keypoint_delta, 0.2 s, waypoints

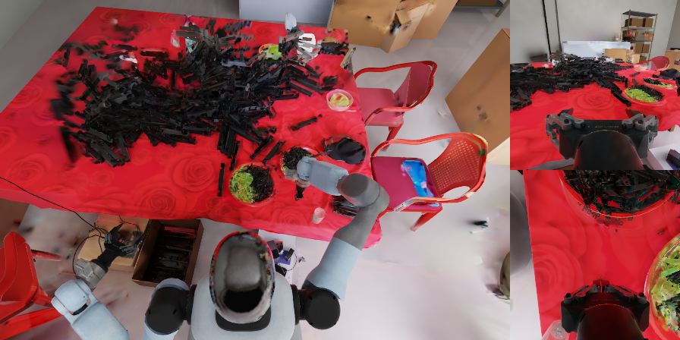R 250 1236 626, 0 100 0, 18 0 98, 4. L -456 1033 387, 37 27 89, 92 0 -38, 104. Camera 1246, 2 84 55, 100 -3 0

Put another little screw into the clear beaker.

R502477497501500505500500496
